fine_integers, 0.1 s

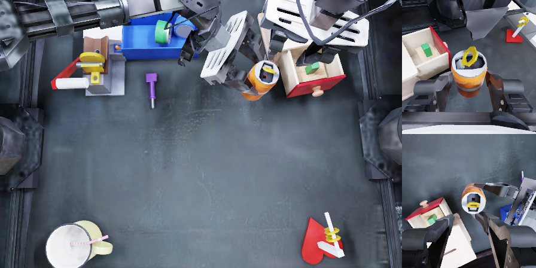R 111 -146 247, -3 16 -99, 23 96 14, 43. L 107 -116 153, -42 -64 -64, -89 43 16, 53. Camera -108 3 744, 18 0 -98, -2 -100 0
11060,-14597,24732,-3591,-30648,-2350,4299,10740,-11625,15280,12915,-19010,4099,5318

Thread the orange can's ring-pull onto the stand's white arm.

10780,-13914,24211,-4105,-30492,-2488,4422,10740,-11623,15278,12931,-19007,4095,1236
